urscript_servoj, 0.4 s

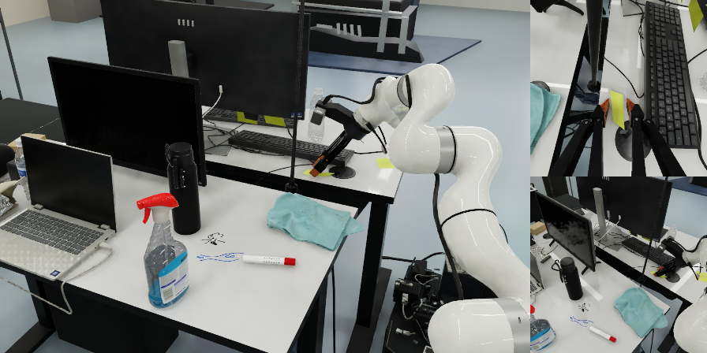R joints -57 -64 -126 -140 55 91, 620 -634 17, 57 11 -82, 19 -98 1, 44. Camera 62 712 803, 43 -76 -49, -87 -49 0
servoj([-0.9908, -1.1110, -2.2030, -2.4429, 0.9579, 1.5945])
rq_move(182)

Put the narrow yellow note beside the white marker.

servoj([-0.9896, -1.1149, -2.2086, -2.4472, 0.9627, 1.6000])
rq_move(255)
